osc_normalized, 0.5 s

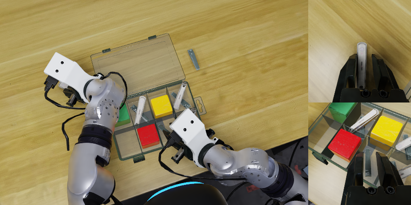R 261 -48 51, 69 41 -60, 51 -86 0, 18. L 432 143 11, 47 48 -74, 71 -70 0, 22. Camera 85 38 918, 27 -8 -96, -27 -96 0

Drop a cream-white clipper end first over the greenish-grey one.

[-0.001, 0.000, 0.091, -0.001, 0.001, 0.000, 0.58, 0.003, -0.003, 0.005, -0.004, -0.011, -0.005, 1.00]
